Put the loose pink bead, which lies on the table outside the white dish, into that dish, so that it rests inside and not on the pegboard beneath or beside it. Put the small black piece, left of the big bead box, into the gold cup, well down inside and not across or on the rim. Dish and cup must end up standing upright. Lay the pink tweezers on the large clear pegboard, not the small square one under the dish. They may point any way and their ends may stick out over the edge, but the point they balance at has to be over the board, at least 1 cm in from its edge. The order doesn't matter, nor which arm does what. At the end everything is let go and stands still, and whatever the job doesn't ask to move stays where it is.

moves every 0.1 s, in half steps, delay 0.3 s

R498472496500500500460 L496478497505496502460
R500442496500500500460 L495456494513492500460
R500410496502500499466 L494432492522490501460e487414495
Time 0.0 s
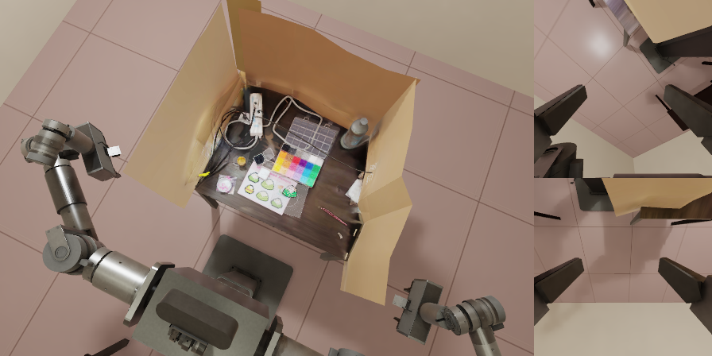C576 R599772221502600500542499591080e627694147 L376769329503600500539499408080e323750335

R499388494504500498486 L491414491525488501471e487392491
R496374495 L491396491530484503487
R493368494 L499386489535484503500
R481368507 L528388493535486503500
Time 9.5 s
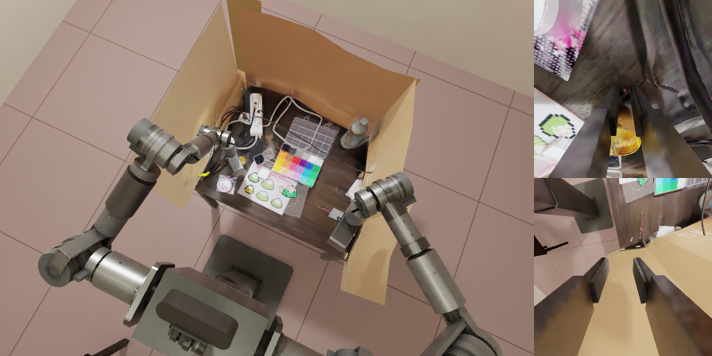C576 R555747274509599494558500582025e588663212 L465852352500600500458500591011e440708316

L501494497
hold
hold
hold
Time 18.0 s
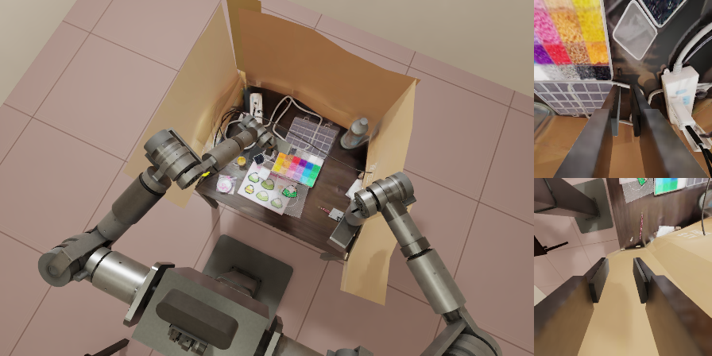C576 R555747274509599494558500582025e588663212 L508833370514594531409500541009e448711307

L503522507
L509544514
L507556514
L508560516e493562532
L506552513e489554532
L506542508
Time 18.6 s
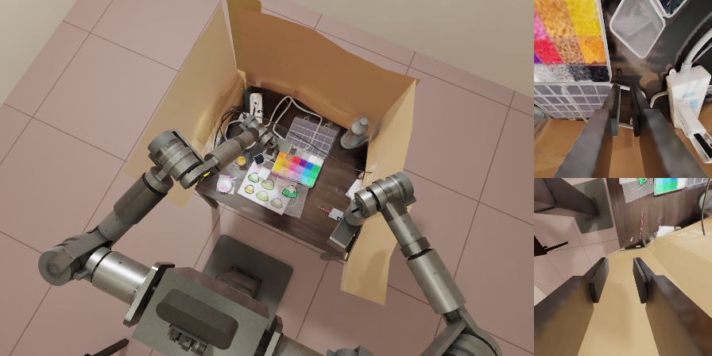C576 R555747274509599494558500582025e588663212 L510838372514594531409500541009e448717309

L506528504
L506520499
L508512498
L508508498e491514513
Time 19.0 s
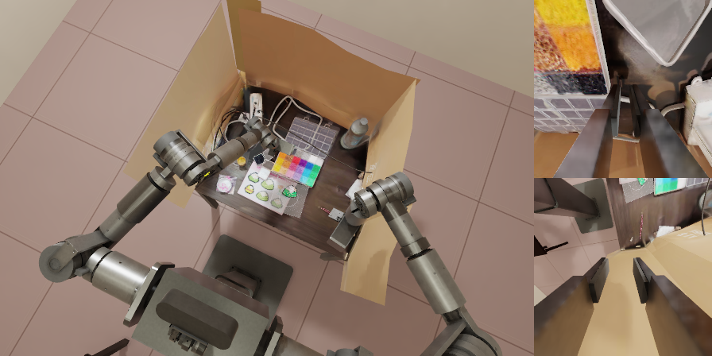C576 R555747274509599494558500582025e588663212 L512847374514594531409500541009e448728313

L504504500e489508514
L504502498
hold
hold
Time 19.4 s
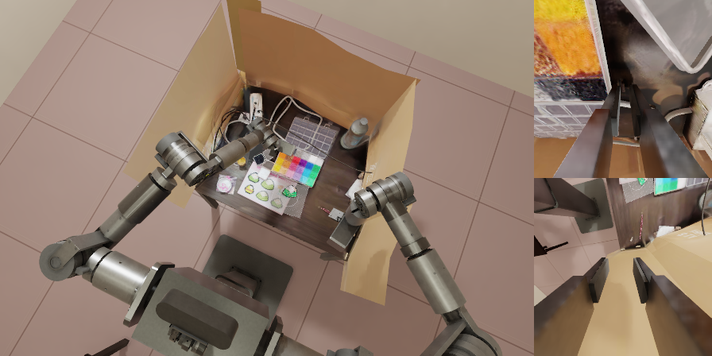C576 R555747274509599494558500582025e588663212 L513850375513594531409499541009e448731313

hold
L503504501
L504508503
L504510503
L502508504
L501506502e489508514
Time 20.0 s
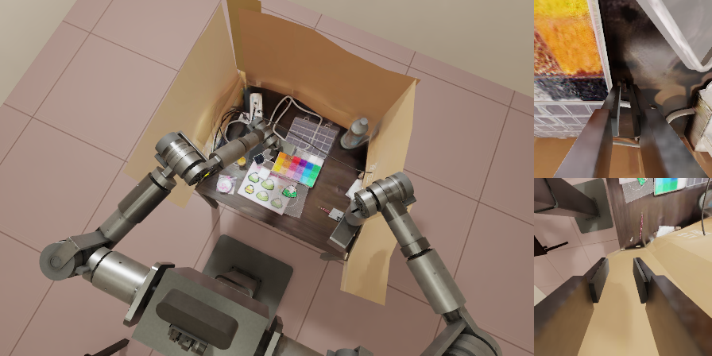C576 R555747274509599494558500582025e588663212 L513850375514594531409500541009e447733314

Le487504515
L499504498
hold
hold
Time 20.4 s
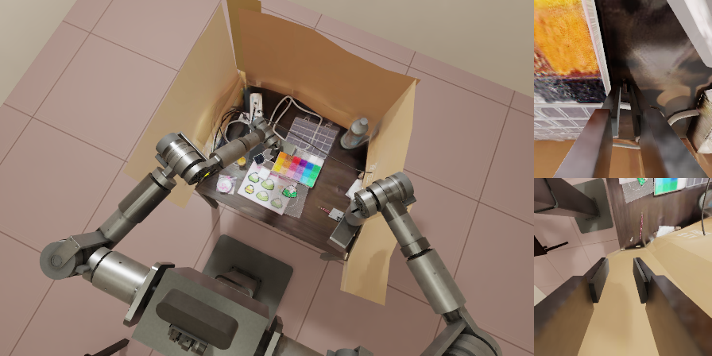C576 R555747274509599494558500582025e588663212 L514851376513594531409499541009e446735315

hold
L500500500500498500495
L499500498500500500495
L499500498
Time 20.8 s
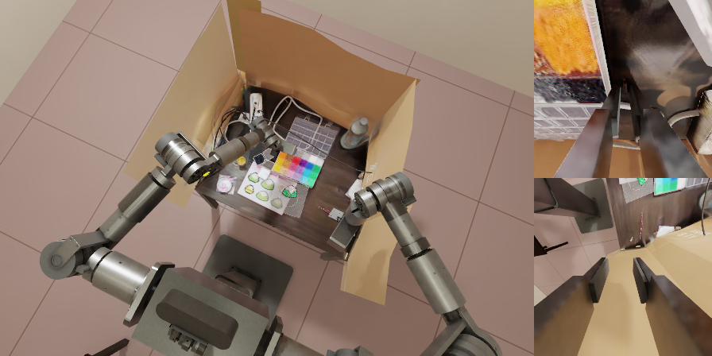C576 R555747274509599494558500582025e588663212 L514851376514594531409500541009e446735316

hold
hold
L496490497
L493478494
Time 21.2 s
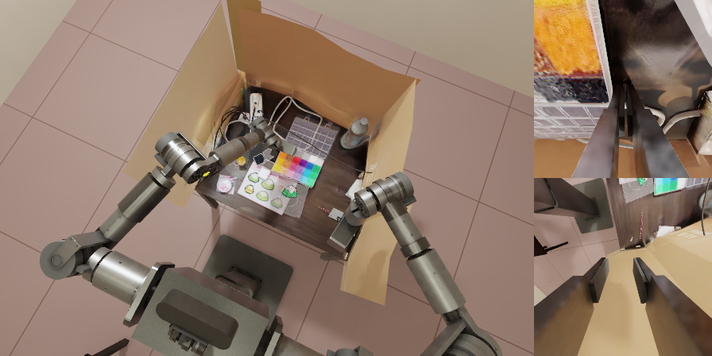C576 R555747274509599494558500582025e588663212 L514851375514594531409500541002e446734316

L486452489
L483430484
L486422484
L489424485e473424504
L494456492e479460508
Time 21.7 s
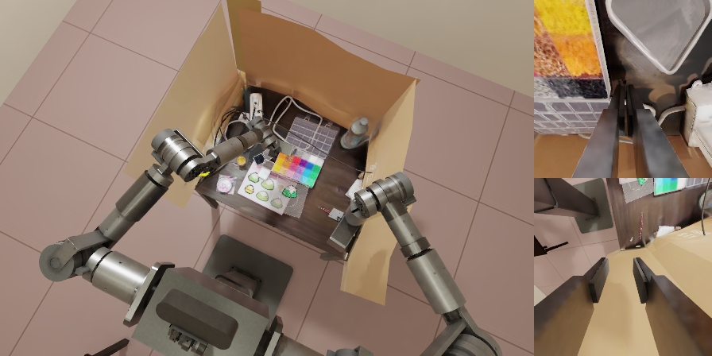C576 R555747274509599494558500582025e588663212 L511845373513594530409500541002e445726316

L502486499
hold
hold
hold
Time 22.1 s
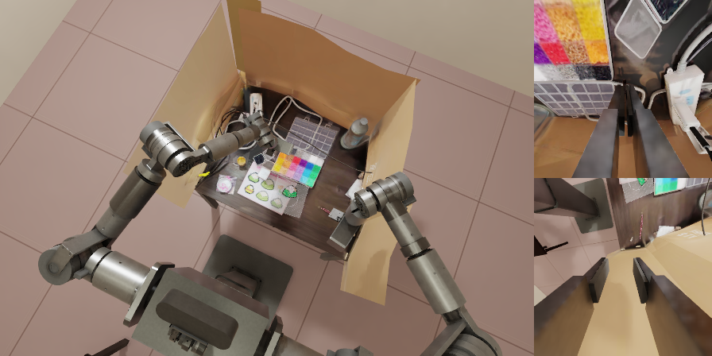C576 R555747274509599494558500582025e588663212 L509834370514594531409500541002e441714316

L486504493497492499500e499490498
L447512476491472500500e495472494
L399516459483448501500e491450486
L365512449479432503500e489436481
L354502449484426503500e486434480
L373496456488436503500e486444480
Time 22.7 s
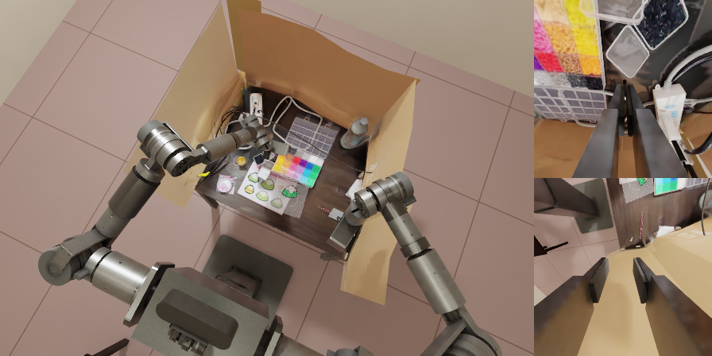C576 R555747274509599494558500582025e588663212 L501836366509596527403502526002e441710315

L418494472493460503500e491464486
L468494493499484503500e497486495
L493498499
hold
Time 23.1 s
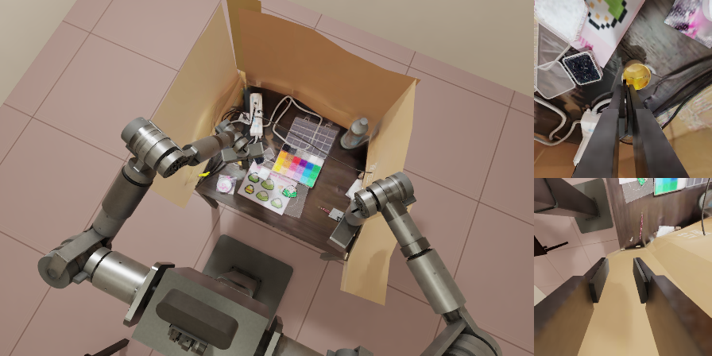C576 R555747274509599494558500582025e588663212 L474838355497599517403501477001e438699312

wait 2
L501512502
L504524503
L501528502
L501526502e493522523
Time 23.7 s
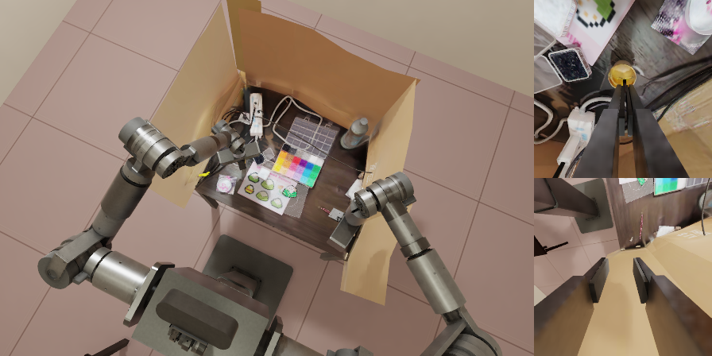C576 R555747274509599494558500582025e588663212 L472838355495599516404500473001e438698311

L501518502e489516523
L500512500
L499506498
hold
